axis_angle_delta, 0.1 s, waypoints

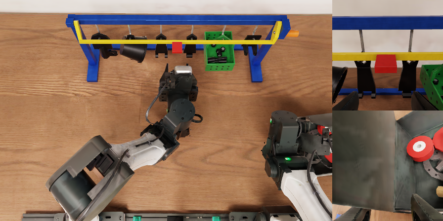R 266 -366 139, 52 -72 -46, -76 -14 -63, 40. L 411 -1 213, 100 0 -6, 0 -100 0, 50. Camera 42 35 898, 34 -1 -94, 0 -100 0

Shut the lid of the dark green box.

right position: -2.0 0.0 -2.4; rotation: 0.43 -0.86 -0.28 9.3; gripper: 4.0
left position: 0.1 0.1 0.0; rotation: -0.39 0.73 0.56 0.1; gripper: 5.0
